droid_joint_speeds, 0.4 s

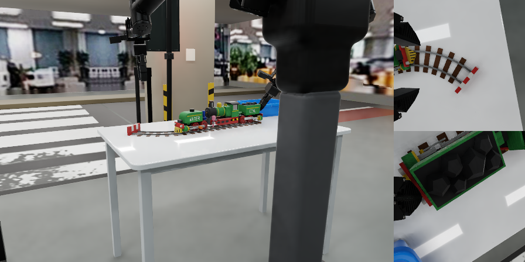R joints 109 -130 -80 -73 -42 20 23, 590 -291 82, 44 30 -85, 84 -46 27, 0. L joints 68 154 5 -42 -112 25 63, 592 409 266, 2 -6 -100, 98 -17 3, 59. Camera -729 828 344, 86 -46 -23, -47 -88 0

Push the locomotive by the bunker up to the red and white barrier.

[0.00, 0.00, 0.00, -0.02, 0.00, 0.00, 0.00, 1.00, 0.00, 0.00, 0.00, 0.00, 0.00, 0.00, 0.00, 0.40]
